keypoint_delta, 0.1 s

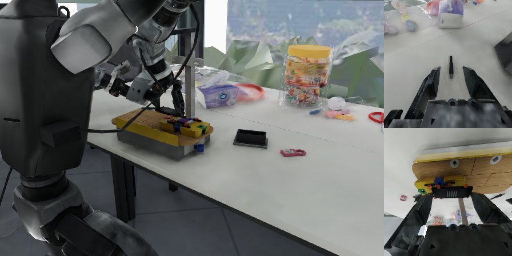R -55 247 721, 22 93 28, -78 -1 63, 70. L -183 308 1019, 81 53 24, 28 0 -96, 43. Camera 359, 0 38 92, 100 0 0

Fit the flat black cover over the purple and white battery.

R507501504472499528534501475 L500500500501500496499500504
